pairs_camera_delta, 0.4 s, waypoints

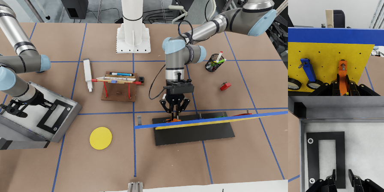R -518 59 740, -5 41 91, -93 -36 11, 40. L 139 97 610, 5 96 27, -99 8 -9, 20. Camera 804, 5 -41 -91

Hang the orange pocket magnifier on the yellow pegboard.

R: position x=+2 y=+5 z=+4 rotation rx=+0.0 ry=-0.2 rz=-0.5 grip=+1 | L: position x=-2 y=-26 z=-6 rotation rx=+0.5 ry=+0.3 rz=-0.1 grip=+20
